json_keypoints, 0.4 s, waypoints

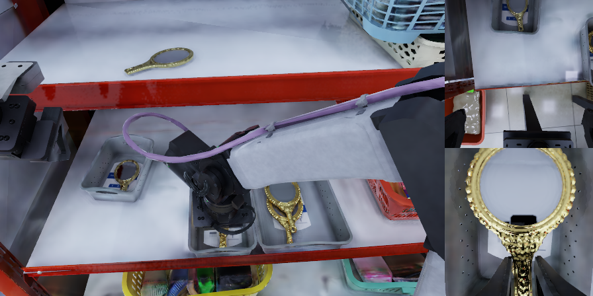R 259 31 74, 37 4 -93, 13 -99 1, 17. L 190 282 309, 43 1 -90, 2 -100 0, 90. Camera -85 3 567, 75 5 -66, 5 -100 -2
{"right": {"points": [214.6, 26.7, 185.6, 256.6, 49.6, 74.0, 261.2, 13.0, 74.3]}, "left": {"points": [138.1, 280.8, 417.2, 191.3, 227.5, 308.8, 189.1, 337.1, 309.3]}}

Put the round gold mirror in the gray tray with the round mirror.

{"right": {"points": [213.2, 27.3, 152.7, 255.3, 41.4, 40.7, 257.6, 21.5, 40.9]}, "left": {"points": [138.1, 280.8, 417.2, 191.3, 227.5, 308.9, 189.1, 337.0, 309.4]}}
